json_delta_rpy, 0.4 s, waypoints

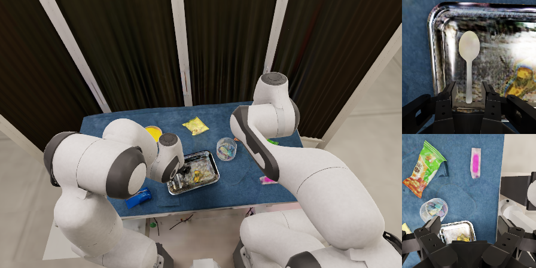R 329 -243 315, 0 -1 -100, -100 -2 0, 85. L 342 85 43, 0 0 -100, 23 -97 0, 38. Camera -155 -12 1101, 57 -2 -82, -8 -100 -3

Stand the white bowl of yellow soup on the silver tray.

{"left": {"position": {"x": 55.4, "y": 50.2, "z": 64.2}, "rotation": {"roll": -5.0, "pitch": -0.9, "yaw": -1.5}}}
